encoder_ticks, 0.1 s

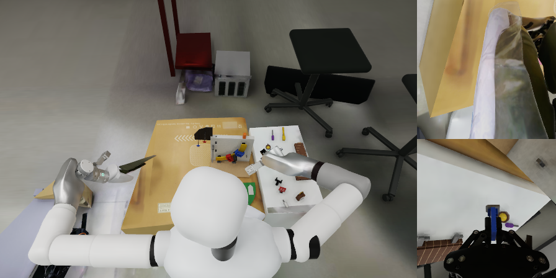R joints 84 54 -108 -96 -84 -43 30, 509 -277 78, 47 -5 -88, 76 53 37, 6. L joints -38 85 55 -82 -31 0 -66, 384 417 113, 19 -48 -86, 19 -84 51, 70. Camera -160 33 1250, 56 -1 -83, -4 -100 -1
3000,2661,814,954,1092,1556,2389,6,1621,3011,2669,1114,1691,2052,1297,70

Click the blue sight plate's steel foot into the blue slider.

2980,2694,836,908,1157,1611,2448,0,1621,3011,2669,1114,1691,2052,1297,70
